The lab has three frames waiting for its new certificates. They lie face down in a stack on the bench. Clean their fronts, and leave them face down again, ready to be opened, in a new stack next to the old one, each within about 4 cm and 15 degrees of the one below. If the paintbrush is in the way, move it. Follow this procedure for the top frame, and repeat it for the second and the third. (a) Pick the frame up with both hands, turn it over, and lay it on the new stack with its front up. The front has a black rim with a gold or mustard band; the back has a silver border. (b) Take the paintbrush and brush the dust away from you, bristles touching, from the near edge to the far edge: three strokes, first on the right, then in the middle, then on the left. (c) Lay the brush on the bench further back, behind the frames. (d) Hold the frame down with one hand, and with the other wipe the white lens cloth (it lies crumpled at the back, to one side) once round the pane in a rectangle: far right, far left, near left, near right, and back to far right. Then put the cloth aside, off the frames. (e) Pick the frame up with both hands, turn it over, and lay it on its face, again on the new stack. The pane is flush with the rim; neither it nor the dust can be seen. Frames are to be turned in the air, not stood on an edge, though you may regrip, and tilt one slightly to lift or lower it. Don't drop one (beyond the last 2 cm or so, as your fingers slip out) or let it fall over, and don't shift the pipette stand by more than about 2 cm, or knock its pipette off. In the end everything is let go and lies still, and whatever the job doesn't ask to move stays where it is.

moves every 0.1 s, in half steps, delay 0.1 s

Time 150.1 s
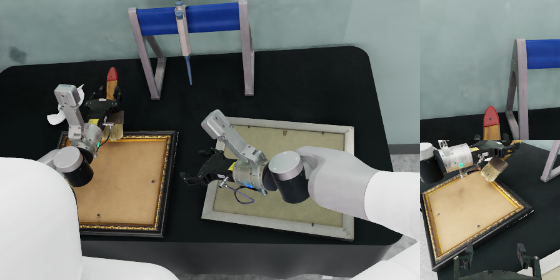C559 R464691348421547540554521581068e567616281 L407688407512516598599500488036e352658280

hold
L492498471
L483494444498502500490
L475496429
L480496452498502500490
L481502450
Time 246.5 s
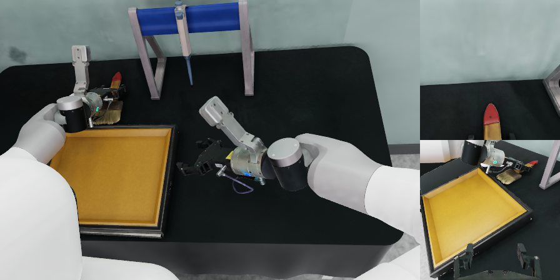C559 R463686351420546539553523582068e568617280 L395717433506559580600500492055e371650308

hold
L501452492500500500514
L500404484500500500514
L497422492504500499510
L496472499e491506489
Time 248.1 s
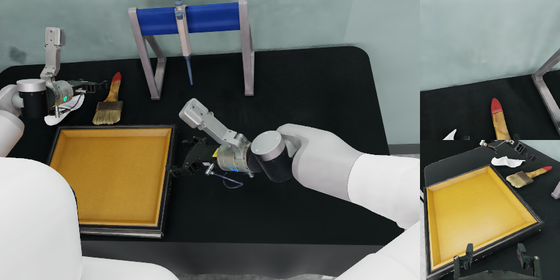C559 R454687352419548532543513589068e563618287 L386699423515568572598500480068e352644301

R472506502505488495500 L452492470492506503500
R474510501506490497500 L454492472494504503500
R472520502507488495500 L450496460492506501500
R466522500507486493500 L434494456492506503500
R476516499503490496500 L452494472496504502500
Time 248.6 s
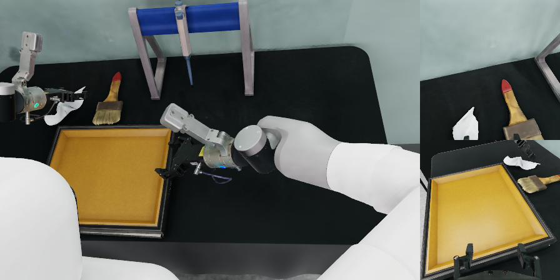C559 R447690352418550526533506594068e558619293 L374697413518573566596500473068e341638295

R480520499504492498500 L454496470494504503500
R482530500506492497500 L448498460492508503500
R477538497503490496500 L434498454493508505500
R486528498501494496500 L451500468495504505500
R492526499e488522502 L460504473494504503500
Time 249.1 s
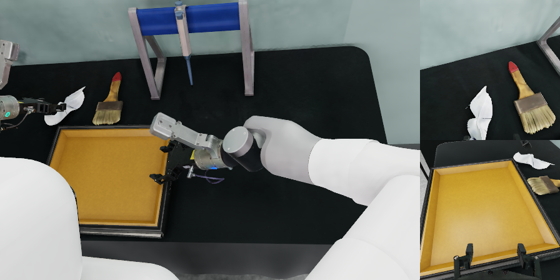C559 R441696352417552521526501597068e552622298 L361696404520577560595500468068e333631288

R496528499500498500500e490524499 L466508470492508503500
R494528499 L458508471493506505500
R494522501500498500500 L465506476492504503500
R496518499 L472502484494504503500
R498516496 L476502487
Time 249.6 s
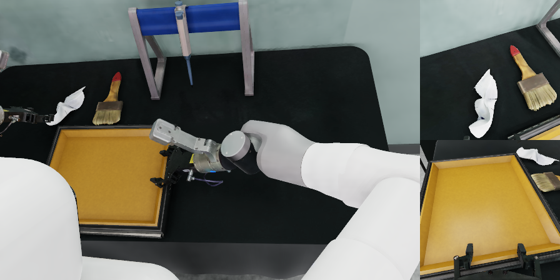C559 R440701353417552521524500597068e549626299 L354697398523581554593499462068e330627285

R498512496 L483502492498502502500
R498512498 L492502497
R500514498 L496500501
R500512498
R499514496
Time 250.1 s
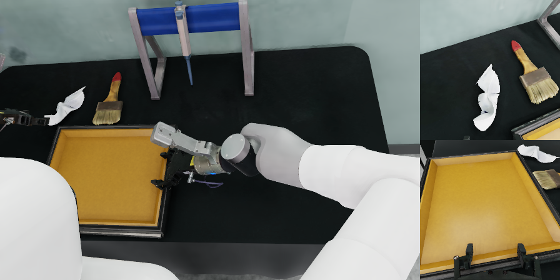C559 R440704353417552520524500597068e548627299 L352698396523582553592500461068e329625285

R498516498
R499518496
R499510496
R501508496
R501508496
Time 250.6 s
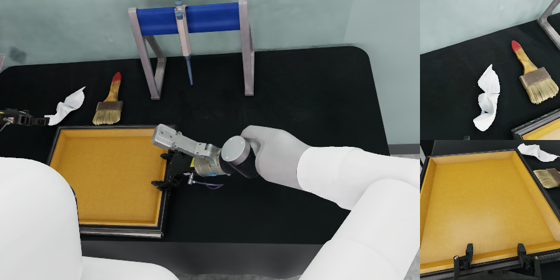C559 R440706353417552521524500597069e548628299 L352698396522582553592500461068e330626286

R501508496
R501508496
R501508496
R501508496
R501508496
R501508496 L508506529500502500500
R501508496 L517510556500506500500
R501508496 L528508557500506498500
R501508496 L523520553502506498500
R501508496 L521538554502508498500
R501508496 L520538542500508498500
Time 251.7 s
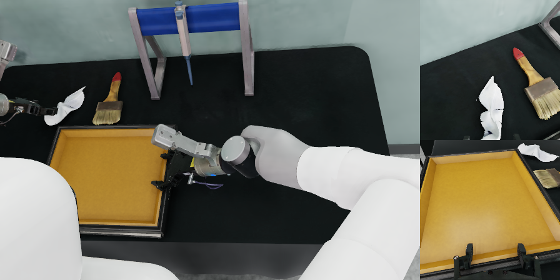C559 R440706353417552521524500597069e547628299 L355702408525582552590501456068e337630296

R501508496 L514546528500508498500
R501508496 L507560519500508500500
R501508496 L507560509
R501508496 L507538505
R501508496 L504524501
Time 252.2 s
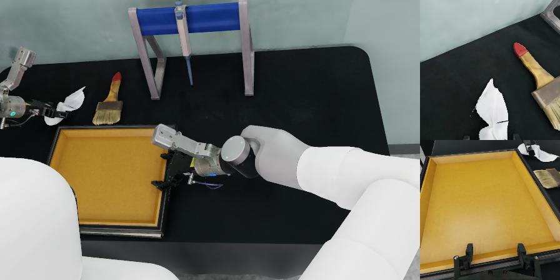C559 R440706353417552521524500597069e547628299 L357714413528582550587500451068e348634306

R501508496 L502512500500502500494
R501508496 L504506499500502498494
R501508496 L502500502500500498488
R501508496 L504500501500500500488
R501508496 L504500501500500500488
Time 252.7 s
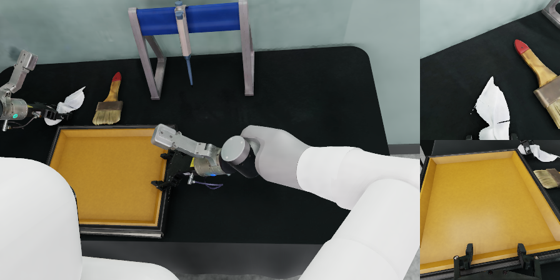C559 R440706353417552521524500597069e547628299 L357716413528582550587500450059e351634307

R501508496 L504500499500500500488
R501508496 L502502500500500500488
R501508496 L502500500500500500488
R501508496 L500500500500500500488
R501508496 L500500500500500500488
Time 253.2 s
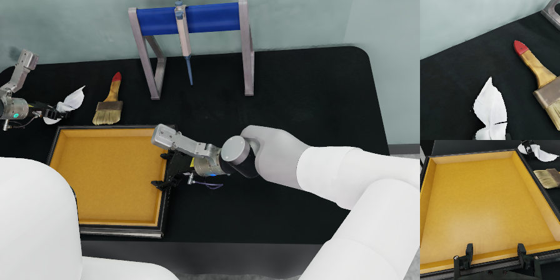C559 R440706353417552521524500597069e547628299 L357716414528582550587500450041e351634307

R501508496 L500500500500500500488
R503508496 L500500500500500500494
R503508496 L500500500500500500494
R501508496 L505452495506496503494
R501508494 L511406491515490506504
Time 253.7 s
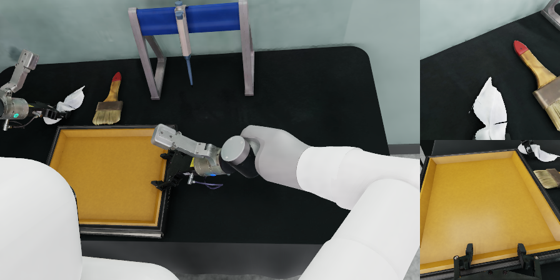C559 R440706353417552521524500597069e547628299 L358715413527582550587501451040e349634306

R501508496 L527388474519492506500
R501508496 L545398458517494506500
R503508496 L534444469509500505500
R503508496 L514484486
R503508496 L499502496
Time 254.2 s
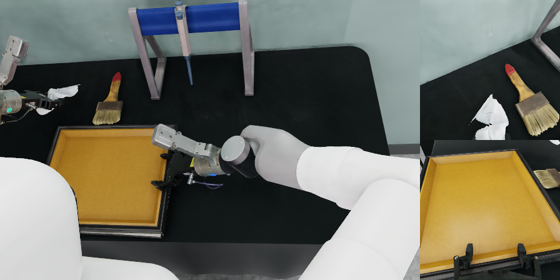C559 R440706353417552521524500597069e547628299 L364695408521576561590510457040e335631291

R501508496
R501508496
R503508496
R503508496
R503508496
R501508496 L518484486502498502500
R501508496 L538468469506498501500
R503508496 L555460461508500501500
R503508496 L535478471
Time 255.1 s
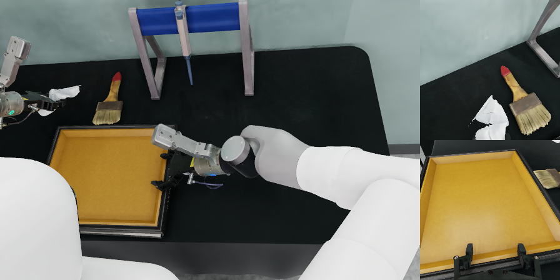C559 R440706353417552521524500597069e547628299 L368691404518575564590513459040e333630288

R503508496 L541484471
R501508496 L548484464502500502500
R501508494 L563480459
R503508496 L544490470
R503508496 L545494472502502500500
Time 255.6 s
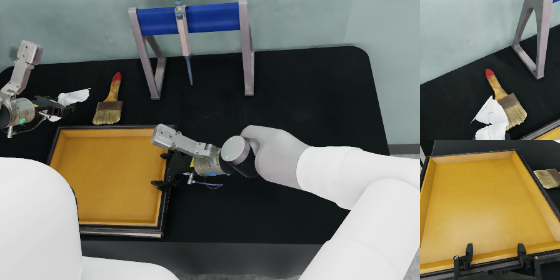C559 R440706353417552521524500597069e547628299 L380686396518574565590515459040e331630284

R503508496 L552496465500502502500
R501508496 L569496457
R501508494 L549496473500504498500
R503508496 L551500473500506498500
R503508496 L556504468500506500500
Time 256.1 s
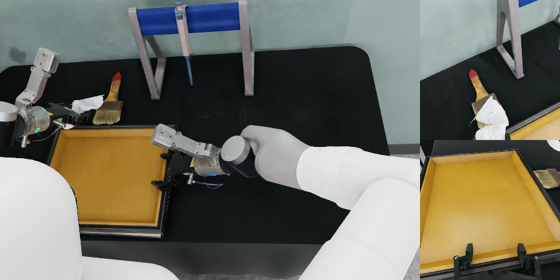C559 R440706353417552521524500597069e547628299 L391685388518574565589516458040e332633283

R503508496 L571506460498506498500
R501508496 L549506471
R501508494 L551510473496506497500
R503508496 L559514470494508497500e512510513
R503508496 L572518462494510497500e516512516
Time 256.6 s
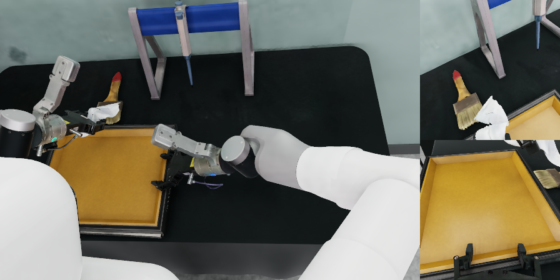C559 R440706353417552521524500597069e547628299 L404686381520575563587515454040e334638283

R503508496 L549508477498508498500
R501508496 L549516477494510497500
R501508494 L555526477492512497500
R503508496 L565534471489514495500
R503508496 L542524480492510497500e511500519
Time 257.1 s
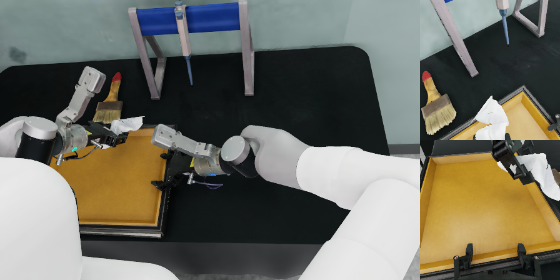C559 R440706353417552521524500597069e547628299 L418691374528578556583510445040e338640287

R503508496 L531536488489514495500e503486522
R501508496 L529552490485520494500
R501508494 L519550493485516496500
R503508496 L510536499494508497500
R503508496 L502528504
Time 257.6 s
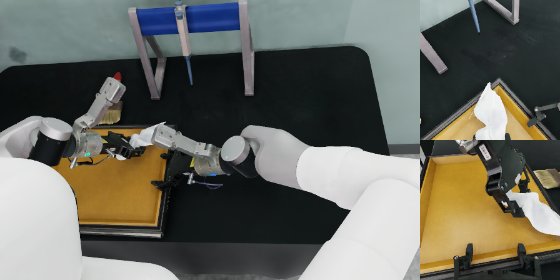C559 R440706353417552521524500597069e547628299 L425702370538582543575500434040e340639291

R503508496 L470520502
R501508496 L442508502
R501508494 L432504505
R503508496 L434504505
R503508496 L430504505
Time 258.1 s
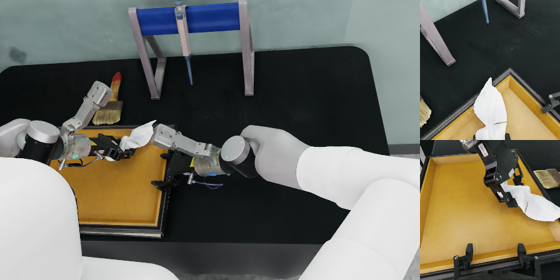C559 R440706353417552521524500597069e547628299 L416704371539581543574499433040e335635288

R503508496 L432504507
R501508496 L432504505
R501508494 L430504503
R503508496 L432504505
R503508496 L432504505
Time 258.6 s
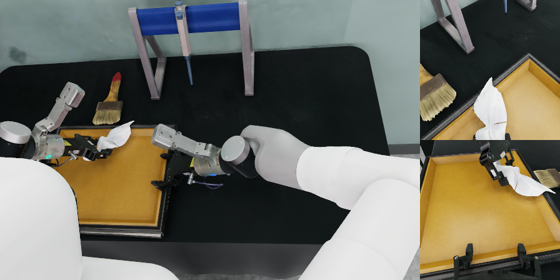C559 R440706353417552521524500597069e547628299 L400704372539581543574499433040e329627283

R503508496 L428504503
R501508496 L432504505
R501508494 L434504505
R503508496 L428504503
R503508496 L432504503
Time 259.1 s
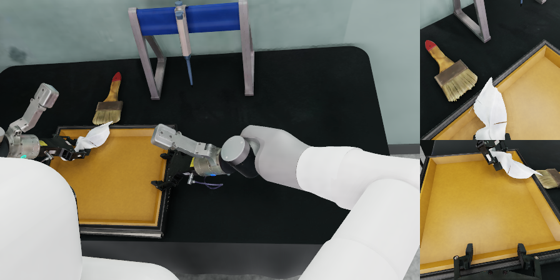C559 R440706353417552521524500597069e547628299 L384704373540581543574499433040e326621279

R503508496 L458504471
R501508496 L484504440
R501508494 L496506436
R503508496 L495506434
R503508496 L496504426
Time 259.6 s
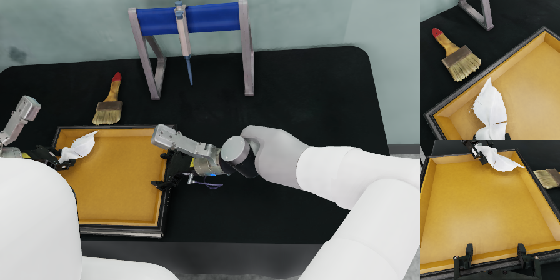C559 R440706353417552521524500597069e547628299 L377704364539581544575500434040e322612273

R503508496 L495504434
R501508496 L495506434
R501508494 L494504426
R503508496 L495506432
R503508496 L495506432
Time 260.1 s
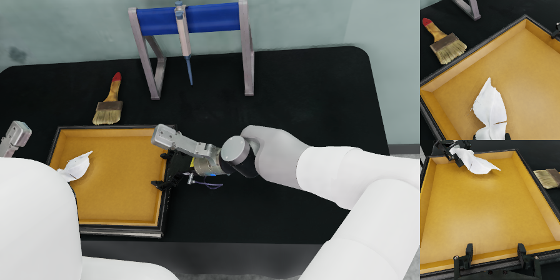C559 R440706353417552521524500597069e547628299 L376704348539581544575500433040e320600267

R503508496 L494504426
R501508496 L495506432
R501508494 L525506460
R503508496 L558504482
R503508496 L569502489
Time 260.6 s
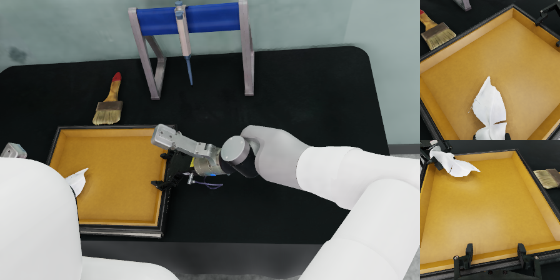C559 R440706353417552521524500597069e547628299 L378705336537582544575501434040e321593264

R503508496 L574500492
R501508496 L574498496
R501508494 L572498495
R503508496 L572498495
R503508496 L574498496
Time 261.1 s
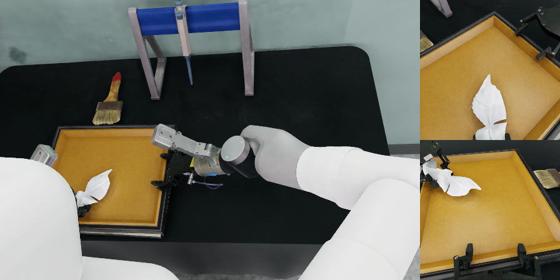C559 R440706353417552521524500597069e547628299 L394705334537582543575501434040e320602267

R503508496 L572496495
R501508496 L572496495
R501508494 L574496496
R503508496 L572496495
R503508496 L570490497
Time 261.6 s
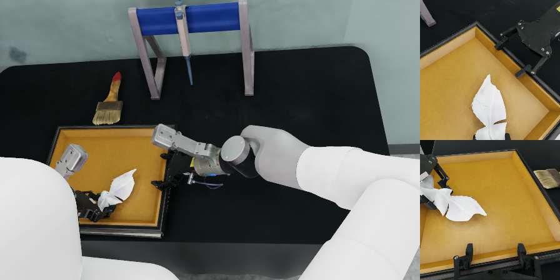C559 R440706353417552521524500597069e547628299 L410705333537582543575501434040e323616272

R503508496 L574486498
R503508496 L568484497
R501508494 L542488529
R501508494 L516492562e521536519
R503508496 L505492568e518530518
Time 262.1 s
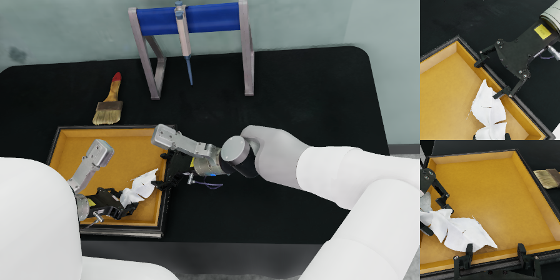C559 R440706353417552521524500597069e547628299 L423703336538582542574500433040e328628277

R503508496 L505496566
R503508496 L505500570
R501508496 L505498568
R501508494 L505498568
R503508496 L506500574
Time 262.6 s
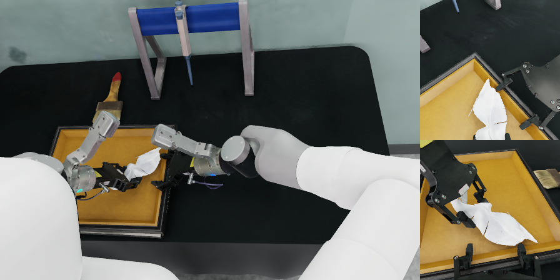C559 R440706353417552521524500597069e547628299 L424703351538582542574500433040e332634283

R503508496 L505500568
R503508496 L507500566
R501508496 L507504570
R501508494 L504502564
R503508496 L497470539502496500500
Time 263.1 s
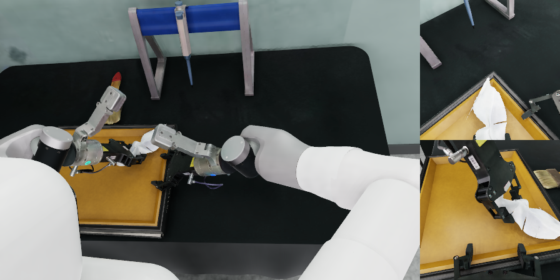C559 R439706353417552521524500597069e547628299 L425704368539582543575500433040e338637290

R503508496 L488442520
R503508496 L488424516504496498500
R501508496 L490448513504496498500
R501508494 L475464521504496498500
R503508496 L456468532502494498500
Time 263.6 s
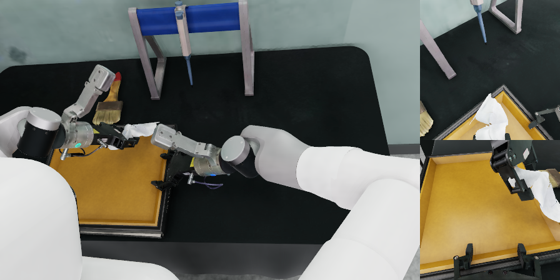C559 R439706353417552521524500597069e547628299 L423693373538581545576500436040e337634292

R503508496 L443462544502492498500
R503508496 L463474529e486468502
R509496495 L459488529502494500500e486470502
R515482494 L446498537
R518472496 L433500545502494500500
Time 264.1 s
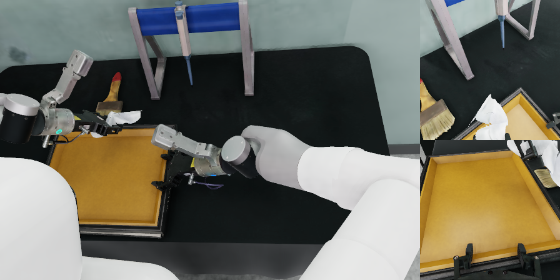C559 R441705352417552520524500597069e548628299 L412687380538580547579499439040e334628292

R510474501 L454498532502494500500
R510474501 L456504530500494500500
R512468500 L448508537500494500500
R514462502 L433512545500492500500
R508472503 L456508530
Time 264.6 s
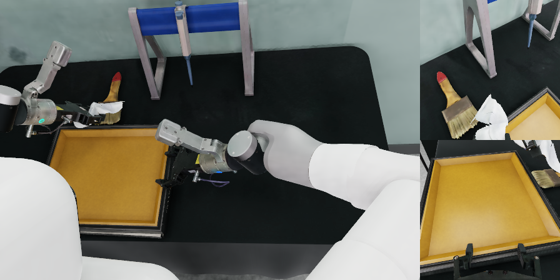C559 R444700351418553520524501597069e552624297 L399688389536580549582499442040e332625291

R502484504 L455510528500494500500
R500492500 L448512535
R500494500 L437516542500494500500
R500496502 L457510530500494500500
R498496502 L461514527500494500500
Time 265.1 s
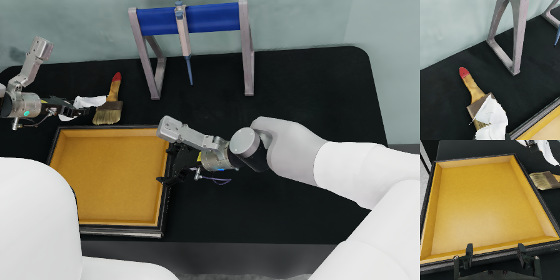C559 R445698351417553520524501597069e554622296 L386691397534580550584499446040e333624292

R498496502 L452518532500494500500
R498496502 L439522540500492500500
L461514527
L461516527500494500500
L454522532498494500500
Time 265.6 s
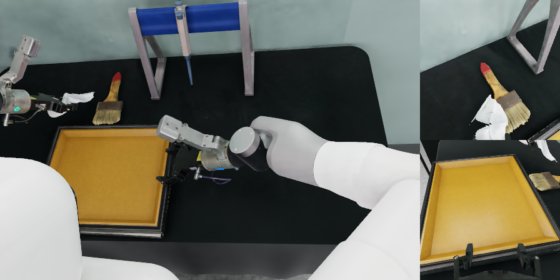C559 R445697352417553520524500597069e554622296 L374695404531580552587499450040e335625295

L440528538498492502500
L461518527500494502500
L469528522498490502500
L465544525496486502500
L459554526496484502500
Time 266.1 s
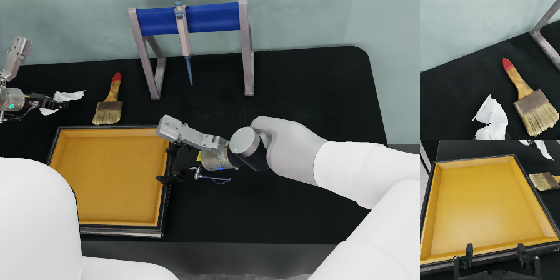C559 R445697352417553520524500597069e554622296 L363702411526581553590500456040e339627300

L476532517498492500500
L493538507
L501550504
L502550498
L504534498
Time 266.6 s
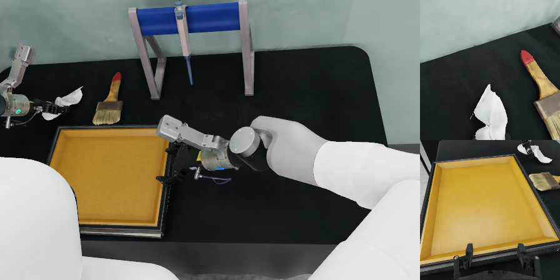C559 R445697352417553520524500597069e554622296 L358713414523582553592500461040e345631305

L502514500500500500530
L502506500500500500530
L502502500500500500522
L502502500500500500505
hold
